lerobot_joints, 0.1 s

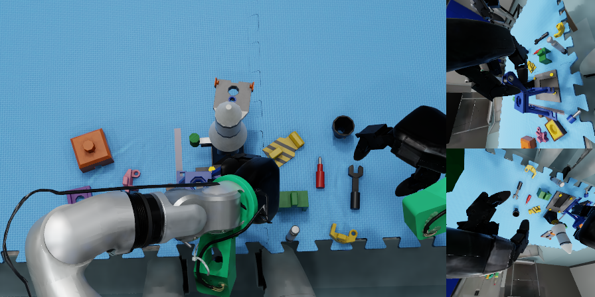R joints -25 -59 5 22 -5 -39 40, 285 -208 190, -15 34 -93, 67 72 16, 62, tips -5 46 136, -8 118 134, -43 38 56. L joints -98 36 -103 -10 26 1 -24, 280 15 150, 49 46 -74, 6 83 55, 14, tips 11 -77 130, 10 -95 131, -37 -38 67. Camera 79 29 1040, 29 -2 -96, -7 -100 0
{"right_j1.pos": -24.7, "right_j2.pos": -59.2, "right_j3.pos": 5.3, "right_j4.pos": 22.4, "right_j5.pos": -4.9, "right_j6.pos": -39.2, "right_j7.pos": 39.9, "right_grip.pos": 59, "right_thumb_x.pos": -5.1, "right_thumb_y.pos": 46.4, "right_thumb_z.pos": 136.2, "right_index_x.pos": -7.7, "right_index_y.pos": 117.8, "right_index_z.pos": 134.4, "right_middle_x.pos": -42.9, "right_middle_y.pos": 38.4, "right_middle_z.pos": 56.2, "left_j1.pos": -97.6, "left_j2.pos": 35.8, "left_j3.pos": -102.9, "left_j4.pos": -10.4, "left_j5.pos": 26.1, "left_j6.pos": 1.3, "left_j7.pos": -23.8, "left_grip.pos": 14, "left_thumb_x.pos": 11.0, "left_thumb_y.pos": -77.3, "left_thumb_z.pos": 130.2, "left_index_x.pos": 10.1, "left_index_y.pos": -94.6, "left_index_z.pos": 131.4, "left_middle_x.pos": -37.5, "left_middle_y.pos": -37.6, "left_middle_z.pos": 66.6}

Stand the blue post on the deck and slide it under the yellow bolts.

{"right_j1.pos": -24.7, "right_j2.pos": -59.2, "right_j3.pos": 5.3, "right_j4.pos": 22.4, "right_j5.pos": -4.9, "right_j6.pos": -39.2, "right_j7.pos": 39.9, "right_grip.pos": 57, "right_thumb_x.pos": -5.2, "right_thumb_y.pos": 46.1, "right_thumb_z.pos": 136.2, "right_index_x.pos": -7.8, "right_index_y.pos": 118.0, "right_index_z.pos": 134.4, "right_middle_x.pos": -42.9, "right_middle_y.pos": 38.4, "right_middle_z.pos": 56.2, "left_j1.pos": -96.6, "left_j2.pos": 29.8, "left_j3.pos": -102.7, "left_j4.pos": -4.2, "left_j5.pos": 26.7, "left_j6.pos": 3.4, "left_j7.pos": -24.0, "left_grip.pos": 0, "left_thumb_x.pos": 11.1, "left_thumb_y.pos": -77.6, "left_thumb_z.pos": 130.1, "left_index_x.pos": 10.1, "left_index_y.pos": -94.6, "left_index_z.pos": 131.4, "left_middle_x.pos": -37.5, "left_middle_y.pos": -37.6, "left_middle_z.pos": 66.6}
